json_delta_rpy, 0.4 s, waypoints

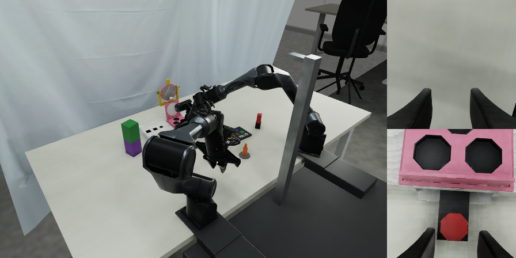R 399 45 29, 48 -3 -88, -1 -100 3, 33. L 58 150 105, 8 -26 -96, -95 -31 0, 30. Camera -481 634 722, 69 -48 -54, -58 -82 0

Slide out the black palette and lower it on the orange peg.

{"right": {"position": {"x": 13.6, "y": 2.8, "z": -2.1}, "rotation": {"roll": 1.4, "pitch": -1.1, "yaw": 0.0}, "grip": 0.34}, "left": {"position": {"x": -0.1, "y": -0.1, "z": 0.0}, "grip": 0.31}}
